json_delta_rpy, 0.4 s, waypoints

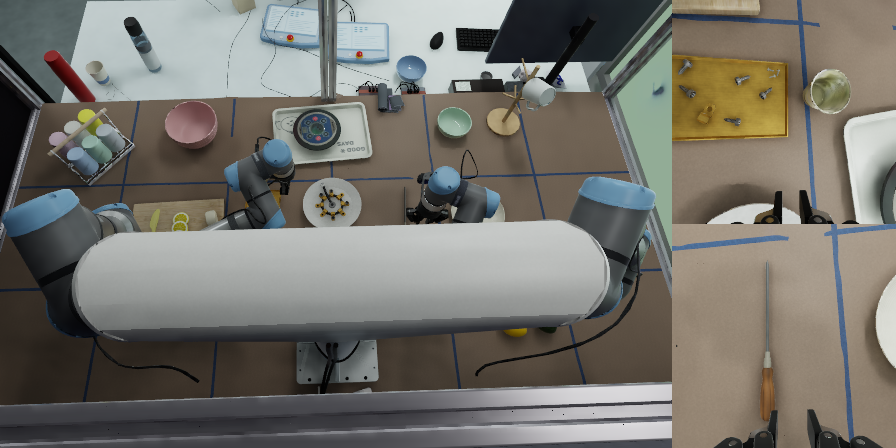R 352 -302 142, 0 0 -100, -9 -100 0, 30. L 519 154 152, 23 2 -97, 97 -8 23, 18. Camera -165 23 1438, 37 -2 -93, -4 -100 1

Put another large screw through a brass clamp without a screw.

{"right": {"position": {"x": 0.0, "y": 0.0, "z": -0.1}}, "left": {"position": {"x": 0.3, "y": 77.0, "z": -86.8}, "rotation": {"roll": 29.6, "pitch": -4.0, "yaw": -20.9}, "grip": 0.21}}
